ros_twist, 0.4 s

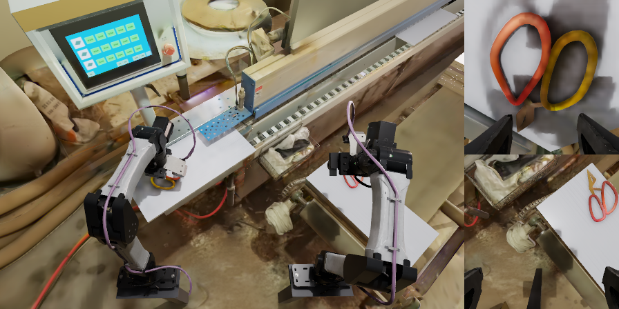R 277 -348 424, 48 0 -88, -2 -100 -1, 90. L 330 269 307, 12 16 -98, -99 14 -10, 48. Camera -137 14 1123, 55 -1 -84, -1 -100 0

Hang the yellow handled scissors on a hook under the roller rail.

right_twist: {linear: {x: 0.000, y: 0.000, z: 0.000}, angular: {x: 0.00, y: 0.00, z: 0.00}}
right_gripper: {position: 0.090}
left_twist: {linear: {x: 0.009, y: -0.013, z: -0.021}, angular: {x: 0.12, y: 0.08, z: -0.29}}
left_gripper: {position: 0.046}
